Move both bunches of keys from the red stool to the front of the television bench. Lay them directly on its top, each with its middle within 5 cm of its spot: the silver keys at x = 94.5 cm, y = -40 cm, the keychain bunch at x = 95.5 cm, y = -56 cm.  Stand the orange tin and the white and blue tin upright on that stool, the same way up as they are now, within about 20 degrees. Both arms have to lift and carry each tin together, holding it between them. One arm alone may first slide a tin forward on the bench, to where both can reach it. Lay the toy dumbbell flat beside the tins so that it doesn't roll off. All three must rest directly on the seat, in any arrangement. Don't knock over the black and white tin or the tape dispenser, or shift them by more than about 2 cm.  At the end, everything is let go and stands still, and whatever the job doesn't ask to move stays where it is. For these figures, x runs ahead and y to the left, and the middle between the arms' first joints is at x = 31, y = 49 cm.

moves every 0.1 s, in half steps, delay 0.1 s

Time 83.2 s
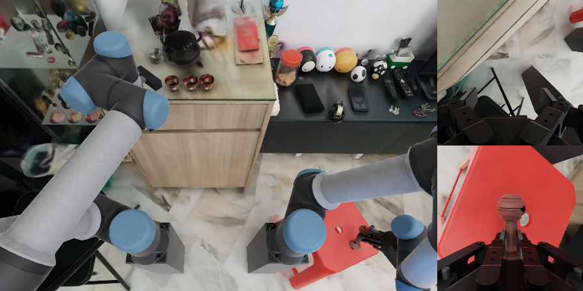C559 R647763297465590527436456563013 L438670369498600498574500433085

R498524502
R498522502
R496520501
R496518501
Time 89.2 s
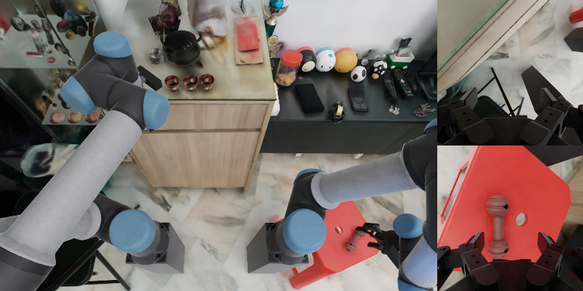C559 R646759297465590527436456563074 L438670369498600498574500433085

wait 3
R497492481498506498500
R493470430493520495500
R476444365485540490500
R453420307476558486500
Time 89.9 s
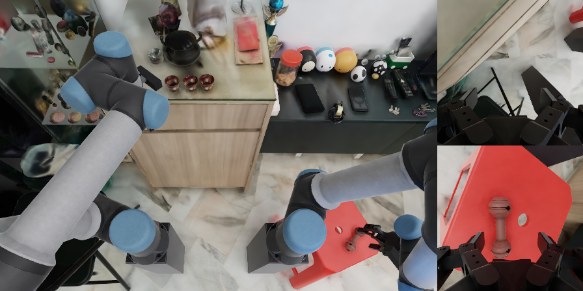C559 R646757292468591527438458567074 L438670369498600498574500433085

R424406274470570487500
R431424319475558490500
R418432338475556492500
R426448379481544495500
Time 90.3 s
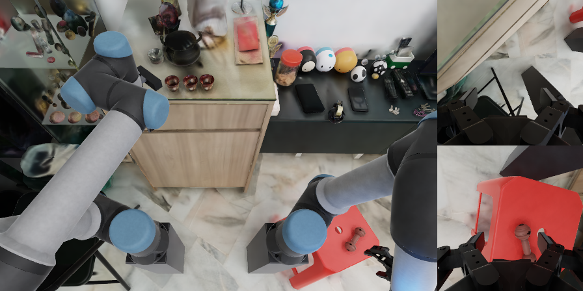C559 R639746268480595524456470584074 L438670369498600498574500433085

R442466418486532498500
R461480450492520499500
R476490474496510499500
R487496490
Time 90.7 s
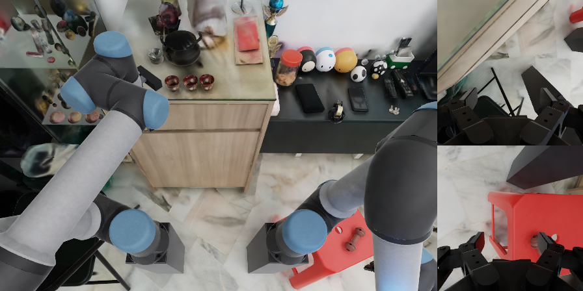C559 R633742258484597520467475591074 L438670369498600498574500433085

R492498497
R494500501
R496502501
hold
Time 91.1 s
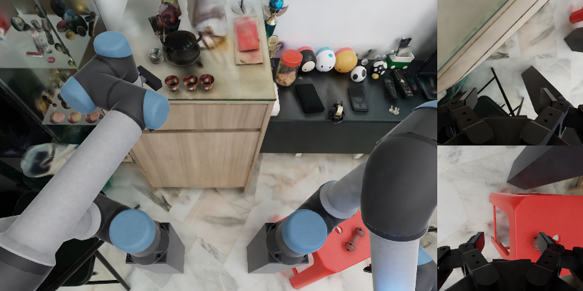C559 R632742257484597520467476591074 L438670369498600498574500433085

hold
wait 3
L502492498498496498500
L507470491493486491500
L515436480487470482500
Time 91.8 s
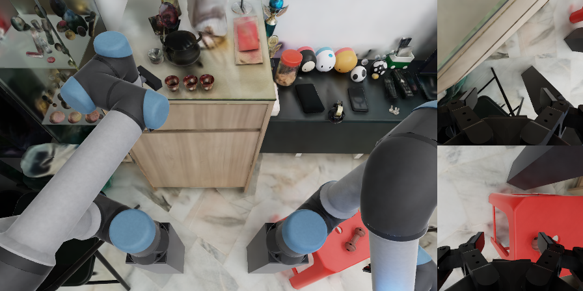C559 R632742257484597520467475591074 L438670369499600497575499433085

L525392467478450470500
L534346453470432461500
L543300442461414451500
L549258431452400444500
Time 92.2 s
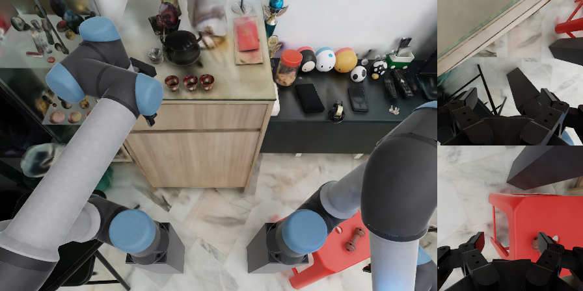C559 R632742258484597520467475591074 L441656364513598489586483452085

L539302443461420453500
L542278440457414451500
L544260436452410446500
L534306451462428458500
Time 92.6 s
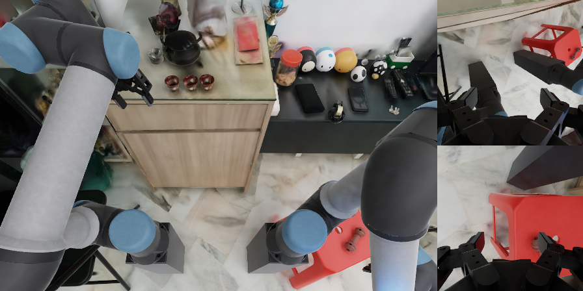C559 R632742258484597520467475591074 L446630356539590481591459491085

L537282445457422453500
L537270445453422450500
L535258443449420448500
L533262444449422448500
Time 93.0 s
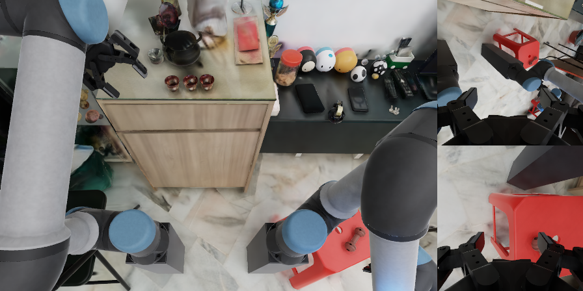C559 R632742257484597520467475591074 L451603350563576483577443529085

L528292452457434453500
L520342465467450463500
L512396477479468477500
L506440487488480486500
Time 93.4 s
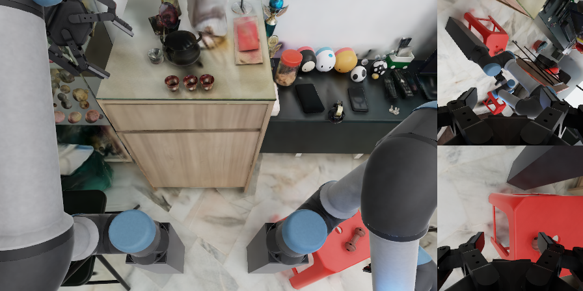C559 R632742257484597520467475591074 L454581344578562489557438555085

L503468494493490493500
L503484496497494495500
L500492498
L500496500
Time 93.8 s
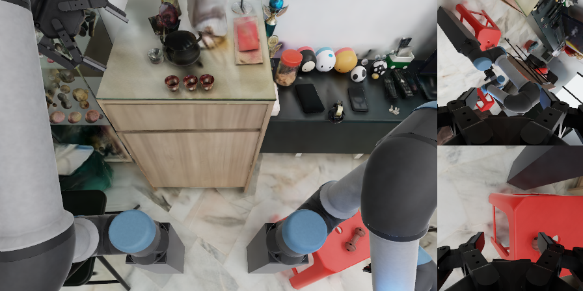C559 R632742257484597520467475591074 L455576343581558491551438560085

hold
hold
L502498510502502500500
L511492536506508501500
L526484579514518502500
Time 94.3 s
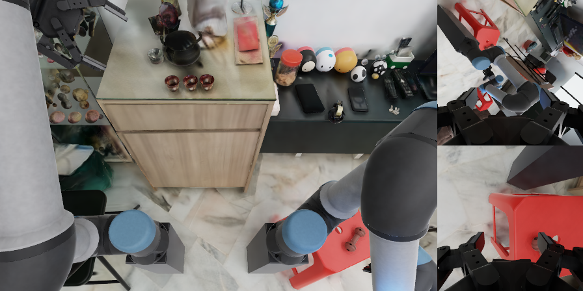C559 R632742257484597520467475591074 L455575344582557492550438561085

L551478629522528503500
L583474681530540503500
L625476726540550502500
L611484687532542501500
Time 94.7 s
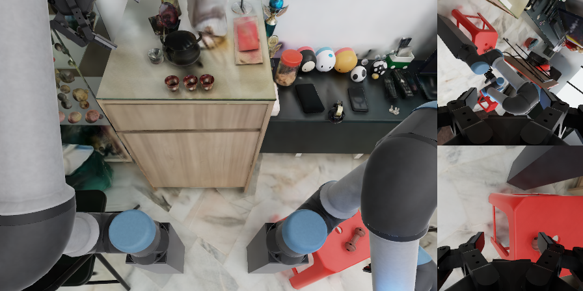C559 R632742257484597520467475591074 L461572360580559487557433548085

L654494708538548500500
L705508722543554498500
L675510679535546497500
L734526692541554494500
